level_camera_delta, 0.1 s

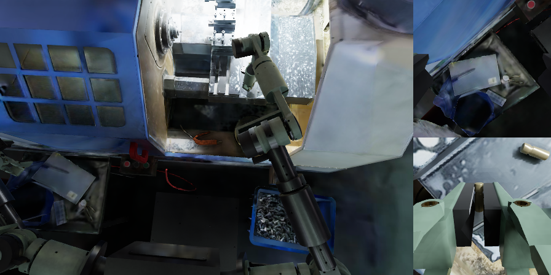R 151 987 460, 1 100 4, 63 -3 78, 7. L -619 757 132, 7 97 22, 72 10 -69, 75. Camera 1340, -3 97 23, 100 3 0

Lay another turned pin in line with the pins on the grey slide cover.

R500508500501499500493
